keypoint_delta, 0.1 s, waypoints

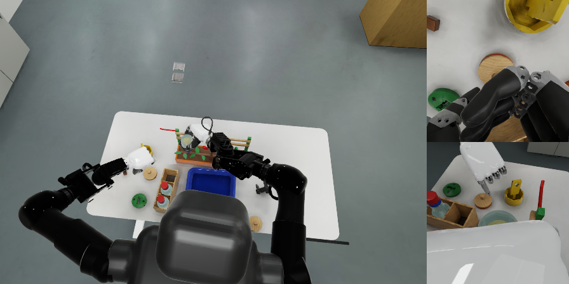R -94 975 487, -74 67 -10, -14 -1 99, 49, tips -37 123 192, -34 193 197, -41 131 146, -61 134 136, -82 139 129. L -283 1106 417, 13 98 -15, 77 0 64, 46, tips 52 105 186, 55 185 196, 56 125 144, 76 130 135, 97 134 126. Camera 1180, 1 90 44, 100 -2 0

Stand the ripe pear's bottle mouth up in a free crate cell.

R500480500493499549507501452i500499500 L530470490504500503496500497t500500500i500499500
